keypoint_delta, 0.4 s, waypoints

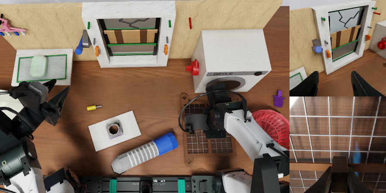R 234 881 192, 2 100 6, -2 -6 100, 16. L -229 613 242, 49 21 84, 86 0 -50, 41. Camera 914, 0 94 33, 100 0 0

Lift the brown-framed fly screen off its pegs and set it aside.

R500508499495499501496503469 L500500500504499498497499502
